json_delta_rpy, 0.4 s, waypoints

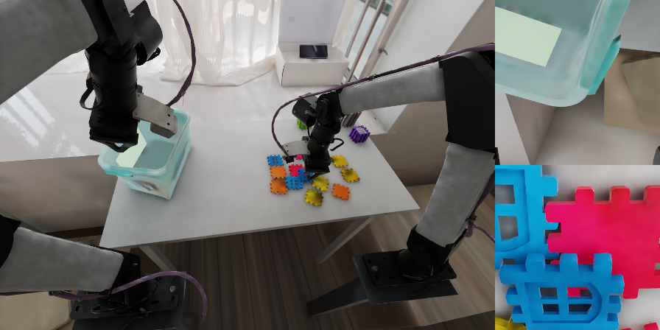R 304 -157 38, 0 -1 -100, 100 -10 0, 67. L 246 304 257, 19 33 -92, -98 -3 -21, 61. Camera -92 103 560, 62 -10 -78, -10 -99 5

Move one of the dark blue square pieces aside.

{"right": {"position": {"x": -3.5, "y": 3.4, "z": -18.3}, "rotation": {"roll": 0.5, "pitch": 0.7, "yaw": 1.1}, "grip": 0.76}, "left": {"grip": 0.70}}
